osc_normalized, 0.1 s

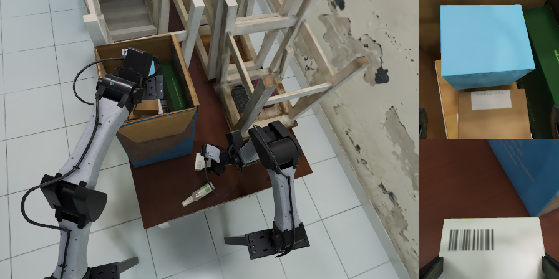R 350 -138 60, 18 71 -68, 96 -27 -3, 69. L 533 64 398, 62 -6 -78, -11 -99 -1, 97. Camera 61 13 1082, 35 -17 -92, -19 -97 11

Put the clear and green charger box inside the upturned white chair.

[-0.003, 0.000, -0.007, 0.000, 0.000, 0.000, -0.31, 0.001, -0.001, 0.002, 0.000, 0.000, 0.000, -1.00]
